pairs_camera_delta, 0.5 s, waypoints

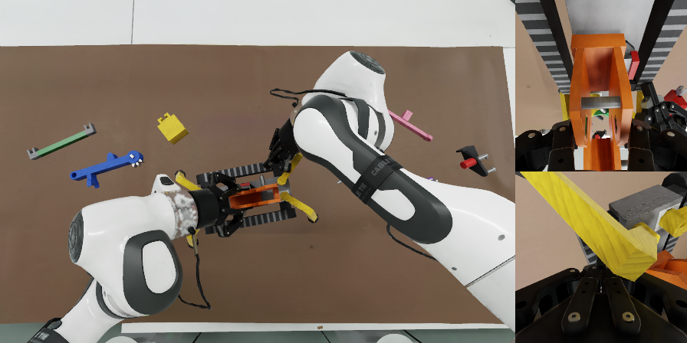R 28 -18 696, -44 48 76, 3 86 -52, 0. L -28 65 619, 64 -6 77, -18 -98 7, 40. Camera 748, 0 -11 -99

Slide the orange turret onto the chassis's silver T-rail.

R: position x=+1 y=+4 z=+25 rotation rx=+0.7 ry=+0.4 rz=+0.1 grip=-1 | L: position x=-11 y=-23 z=-9 rotation rx=+3.0 ry=-0.3 rz=-1.6 grip=-40
